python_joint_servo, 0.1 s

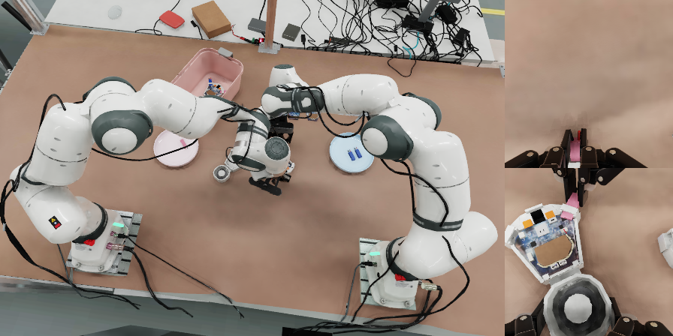R joints 30 49 14 -87 7 114 -144, 412 -73 12, -45 0 -89, -2 100 1, 66. L joints -40 43 -28 -103 44 142 103, 275 -83 24, 15 -5 -99, 33 94 0, 14. Camera -184 -28 1122, 41 3 -91, 10 -99 2
right.servo_j([0.528, 0.854, 0.243, -1.513, 0.117, 1.991, -2.518])
right.gripper.move(0.066)
left.servo_j([-0.698, 0.751, -0.496, -1.806, 0.762, 2.470, 1.792])
left.gripper.move(0.014)

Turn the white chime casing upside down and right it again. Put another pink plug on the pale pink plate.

right.servo_j([0.525, 0.840, 0.244, -1.530, 0.122, 1.997, -2.513])
right.gripper.move(0.026)
left.servo_j([-0.695, 0.741, -0.499, -1.817, 0.761, 2.472, 1.789])
left.gripper.move(0.000)
